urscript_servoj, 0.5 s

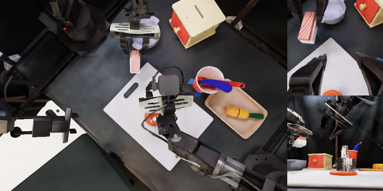R joints 13 15 11 -61 48 93, 8 51 156, 52 59 -61, 75 -66 -1, 51. L joints 28 -13 43 -37 61 -84, 25 179 126, -44 -33 -84, -64 77 4, 35. Camera -106 10 705, 8 10 -99, 66 -75 -2
servoj([0.2346, 0.2554, 0.1942, -1.0605, 0.8372, 1.6249]) # right
rq_move(7) # right
servoj([0.4918, -0.2319, 0.7462, -0.6376, 1.0679, -1.4589]) # left
rq_move(87) # left

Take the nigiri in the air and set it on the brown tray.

servoj([0.2398, 0.2623, 0.1855, -1.0505, 0.8510, 1.6210]) # right
servoj([0.4890, -0.0965, 0.5308, -0.6293, 1.0346, -1.6229]) # left
rq_move(255) # left
